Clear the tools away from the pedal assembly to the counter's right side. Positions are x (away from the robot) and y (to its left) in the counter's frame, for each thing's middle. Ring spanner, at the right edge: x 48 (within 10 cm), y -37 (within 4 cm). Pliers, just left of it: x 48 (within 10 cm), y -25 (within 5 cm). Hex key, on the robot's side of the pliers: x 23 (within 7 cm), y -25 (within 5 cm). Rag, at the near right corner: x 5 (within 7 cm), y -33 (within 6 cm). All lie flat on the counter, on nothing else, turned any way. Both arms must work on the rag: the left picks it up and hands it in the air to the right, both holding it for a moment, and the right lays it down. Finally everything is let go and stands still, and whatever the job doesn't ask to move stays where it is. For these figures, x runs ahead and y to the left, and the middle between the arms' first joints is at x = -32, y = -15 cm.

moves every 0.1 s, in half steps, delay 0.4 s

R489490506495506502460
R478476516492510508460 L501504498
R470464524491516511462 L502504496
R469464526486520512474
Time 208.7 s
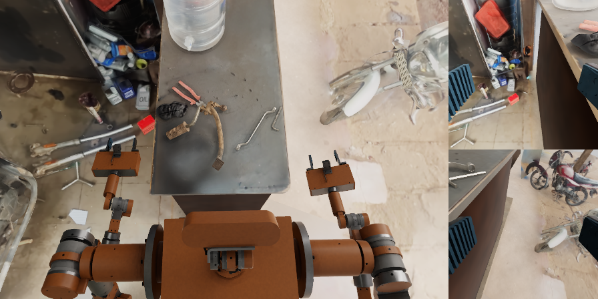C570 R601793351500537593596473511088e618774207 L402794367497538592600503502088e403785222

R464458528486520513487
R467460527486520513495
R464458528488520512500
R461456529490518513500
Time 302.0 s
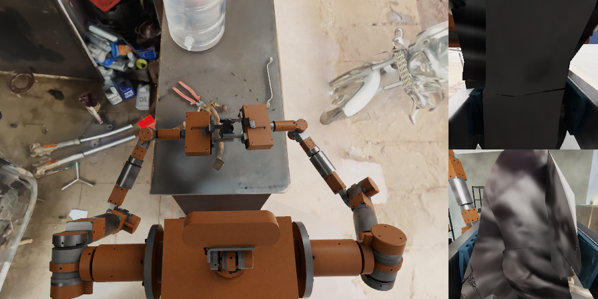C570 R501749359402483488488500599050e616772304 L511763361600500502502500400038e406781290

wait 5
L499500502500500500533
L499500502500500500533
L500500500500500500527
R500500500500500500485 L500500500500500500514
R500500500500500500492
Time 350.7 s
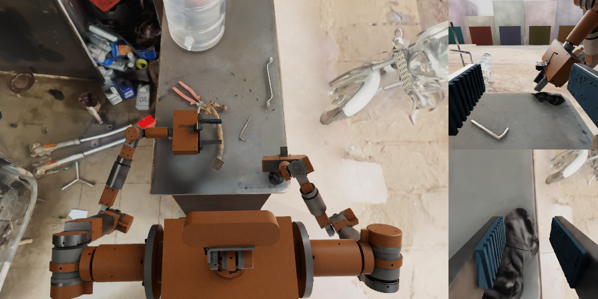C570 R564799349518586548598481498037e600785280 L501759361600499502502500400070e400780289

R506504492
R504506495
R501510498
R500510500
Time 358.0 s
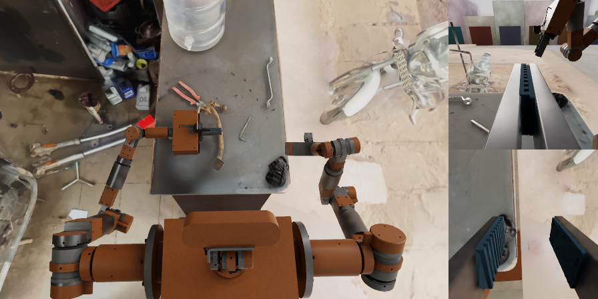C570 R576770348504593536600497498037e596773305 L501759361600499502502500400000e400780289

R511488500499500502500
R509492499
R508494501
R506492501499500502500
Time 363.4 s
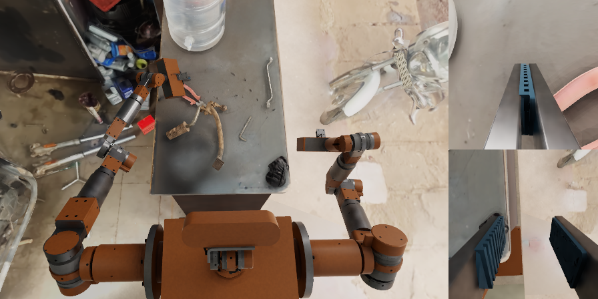C570 R583763348501594534600500498037e600768312 L464806445548574547524540412000e409740335

L462500466492506494500
L463502464489506495500
L463500464489506495500
L464502463490508493500
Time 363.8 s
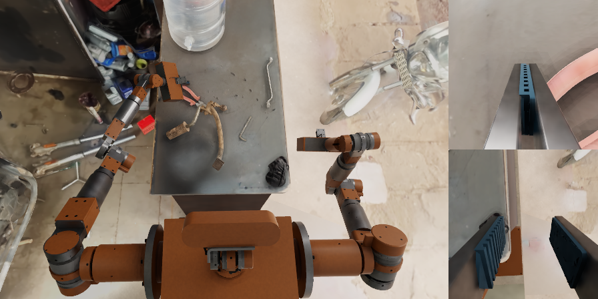C570 R583763348501594534600500498037e600768312 L461808441551575542522536409000e407740334

L467502460490508493500
L469500461491506496500
L475504457491506496500
L480504455492506494500
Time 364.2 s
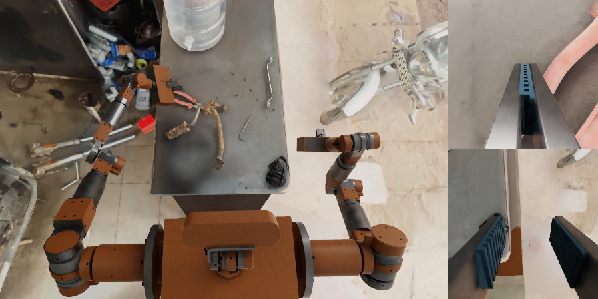C570 R583763348501594534600500498037e600768312 L454808433557575534519528406000e399743331

L488502473494502498500
L491502476496502498500
L491500470496504498500
L492502479
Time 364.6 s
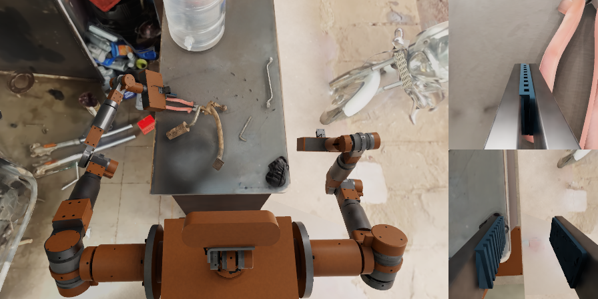C570 R583763348501594534600500498037e600768312 L449808424562575525514521403000e392745328

L497478492
L499454497
L500472500
L499494502
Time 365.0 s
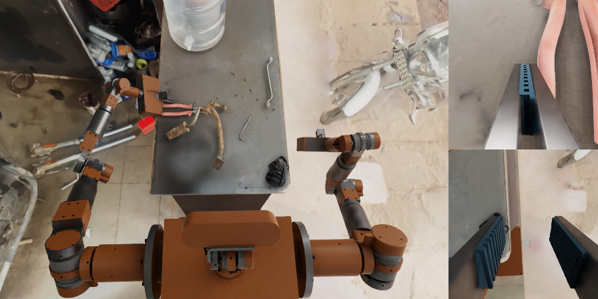C570 R583763348501594534600500498037e600768312 L446809418563575521512517402000e388748325

hold
hold
L506468492492502494540
L512434483485506489540
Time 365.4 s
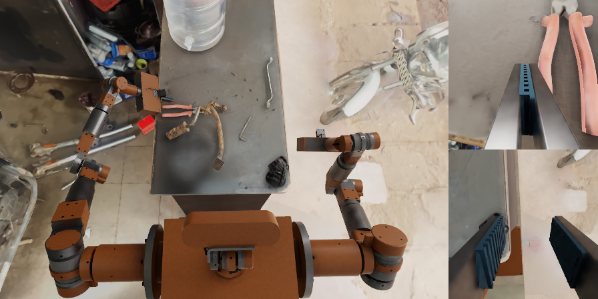C570 R583763348501594534600500498037e600768312 L446803417563575521512517402000e385747325

L515462485488506493540
L515498485492504494540
L515512480493502495540
L513510486494502498534
L508508486494502498522
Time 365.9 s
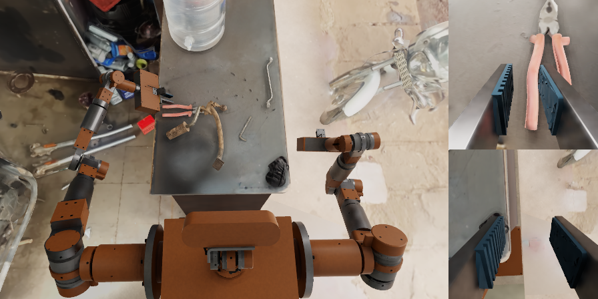C570 R583763348501594534600500498037e600768312 L448796415567573514510510401027e385744327

L508504491497502497510
L508506492496502498500
L506504492
L505502493496500498500
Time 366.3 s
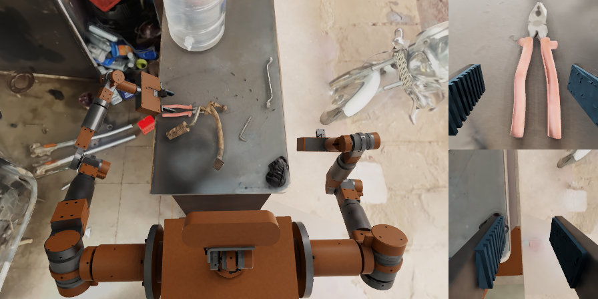C570 R583763348501594534600500498037e600768312 L450798411568572509508504400075e386744327

L507504494
L504504495
hold
hold
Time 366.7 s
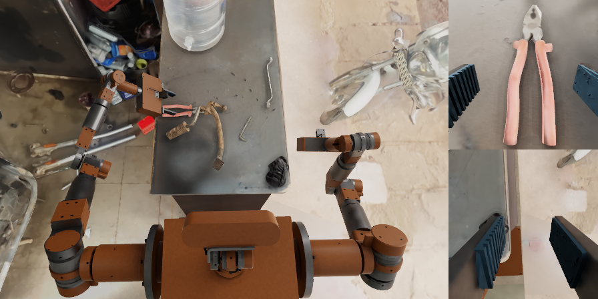C570 R583763348501594534600500498037e600768312 L451799409570572506507502400080e387744327

hold
hold
L504512502499502497500e508496506
L508544501499504497500e526494511
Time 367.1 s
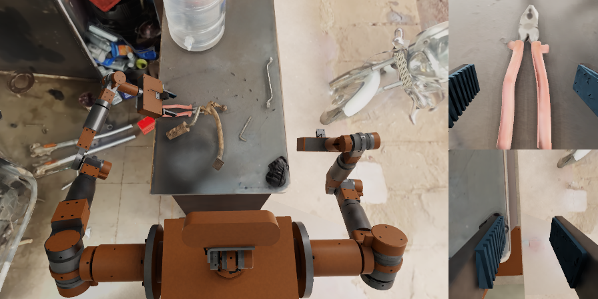C570 R583763348501594534600500498037e600768312 L452799408570571505507501400080e388745327

L511564500500506500500e538494514
L512552497e531494513
L507520499e513496506
hold
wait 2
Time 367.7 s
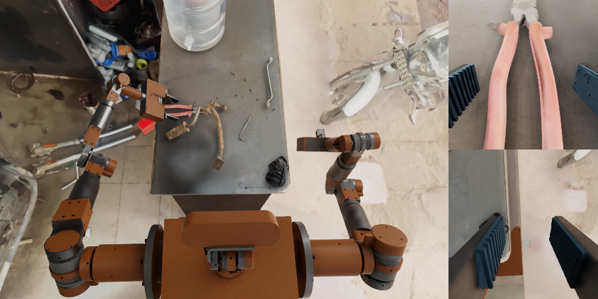C570 R583763348501594534600500498037e600768312 L453809408571571502504500400080e392744329

hold
L500500500500502500460
L500500500500502500460
L500498500500500500460
L500500500500500500460
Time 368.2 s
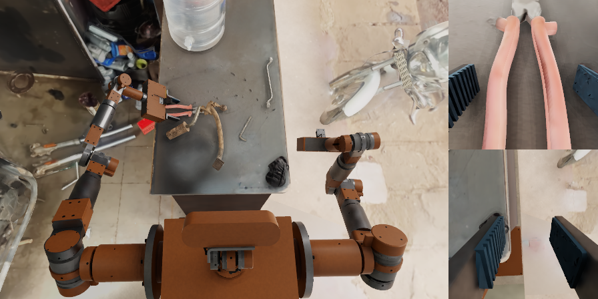C570 R583763348501594534600500498037e600768312 L454810408571571503504500400080e393744330

L500502500500500500460
L500500500500500500460
L500500500500500500460
hold
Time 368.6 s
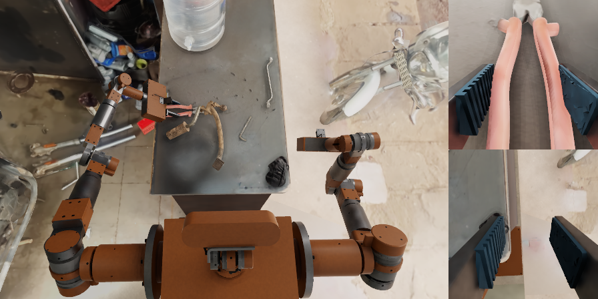C570 R583763348501594534600500498037e600768312 L454810408571570503504500400049e394743330

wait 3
L499496502
L500492504500496500490
L503494514500484500490
L503498523500476500490
L508498527500470500490
L513498532500466500490
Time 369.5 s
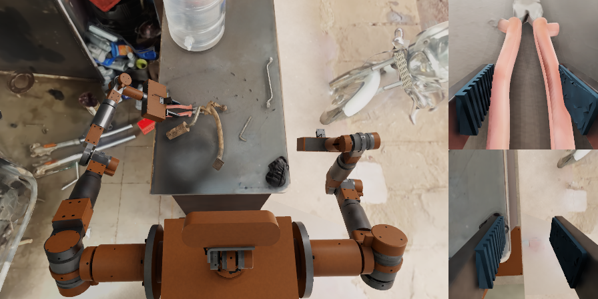C570 R583763348501594534600500498037e600768312 L454810408571571503504500400049e393744329

L520488530500466500490
L524476530500464500490
L536462528500466500490
L546452524501470498490
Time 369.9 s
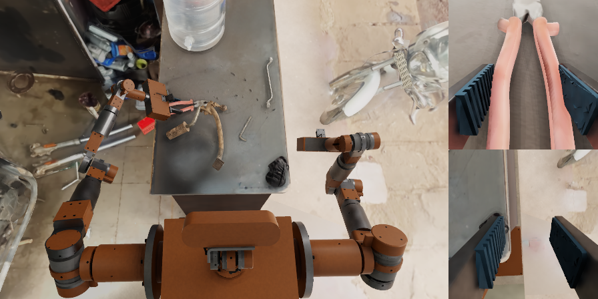C570 R583763348501594534600500498037e600768312 L456810414568571516524500403049e392750325

L552444520501474498490
L556444517500474500490
L554448517501476498490
L554454512501478498490
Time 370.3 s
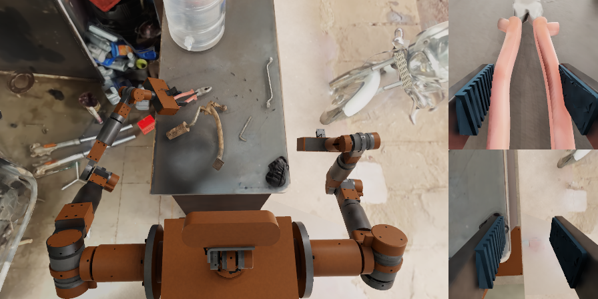C570 R583763348501594534600500498037e600768312 L460804421560572534550500413049e393755321

L530476506500488500490
L513492499
hold
hold
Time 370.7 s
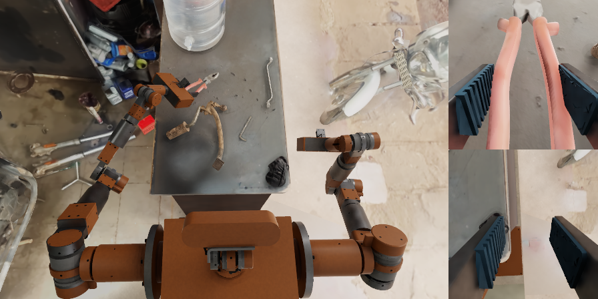C570 R583763348501594534600500498037e600768312 L471793425553572546566500425049e400757321

hold
hold
hold
L514488504500496500490
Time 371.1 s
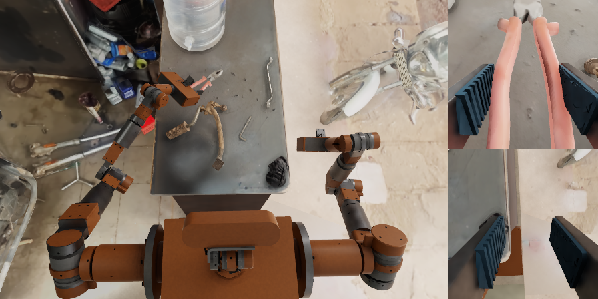C570 R583763348501594534600500498037e600768312 L475791425552571547568499426049e404757322

L529476508500492500490
L547462512500486500490
L560452513501482498490
L561454511501484498490
L557458509500486500490
L533476505500494500490
